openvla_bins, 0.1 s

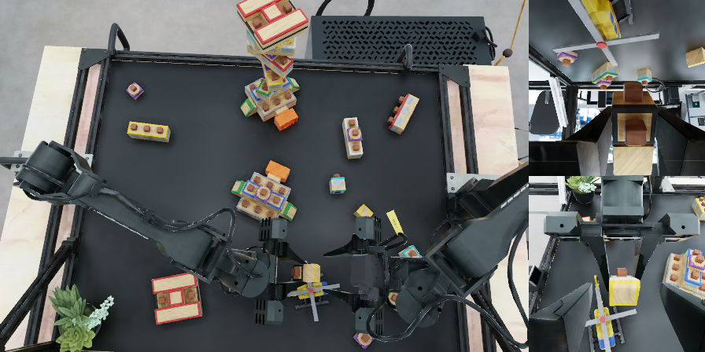R 117 173 732, -82 11 57, 7 -96 28, 56. L 71 188 797, 82 21 53, 6 -96 28, 31. Camera 959, 0 -28 -96

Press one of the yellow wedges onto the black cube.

130 127 124 128 128 128 183 128 128 128 128 128 128 0
